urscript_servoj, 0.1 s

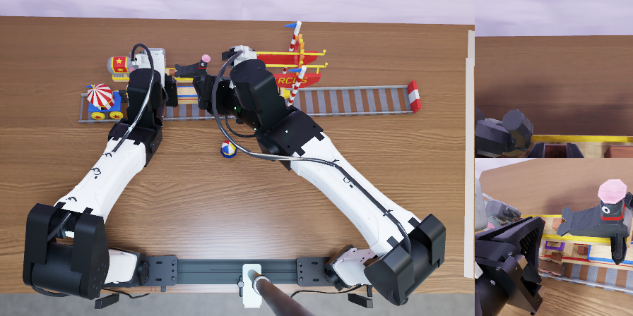R joints 38 92 80 -17 -2 39, 382 59 296, 66 57 -50, 26 -79 -56, 70. L joints -13 91 53 9 -13 -3, 460 193 199, 88 4 -46, 2 -100 -5, 13. Camera 40 21 912, 28 -2 -96, 0 -100 2
servoj([0.6563, 1.6089, 1.3888, -0.3052, -0.0394, 0.6734]) # right
rq_move(71) # right
servoj([-0.2260, 1.5895, 0.9301, 0.1511, -0.2293, -0.0569]) # left
rq_move(220) # left

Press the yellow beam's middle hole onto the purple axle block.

rq_move(70) # right
servoj([-0.2266, 1.6040, 0.9292, 0.1578, -0.2325, -0.0530]) # left
rq_move(255) # left
